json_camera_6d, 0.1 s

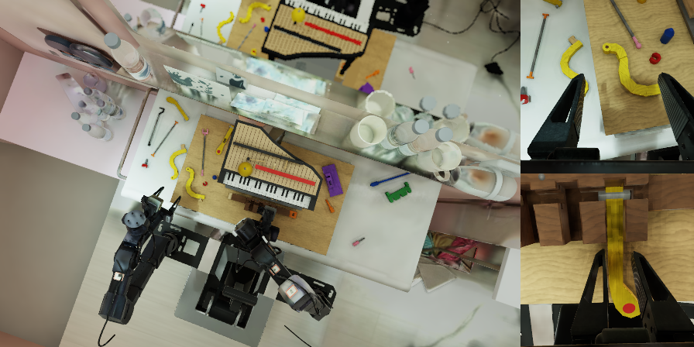R 20 174 1180, 13 -33 93, 95 30 -3, 20. L -306 72 1092, 39 -68 62, 88 48 -2, 59. Camera 1296, 0 -6 -100
{"right": {"position": [0.020, 0.174, 1.180], "rotation": [0.269, -0.896, -0.354, 0.954, 0.299, -0.032], "gripper": 0.020}, "left": {"position": [-0.306, 0.072, 1.092], "rotation": [0.279, -0.553, -0.785, 0.878, 0.478, -0.025], "gripper": 0.059}}

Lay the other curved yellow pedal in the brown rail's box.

{"right": {"position": [0.015, 0.181, 1.165], "rotation": [0.261, -0.896, -0.360, 0.957, 0.290, -0.028], "gripper": 0.019}, "left": {"position": [-0.306, 0.072, 1.092], "rotation": [0.279, -0.552, -0.785, 0.878, 0.478, -0.024], "gripper": 0.059}}
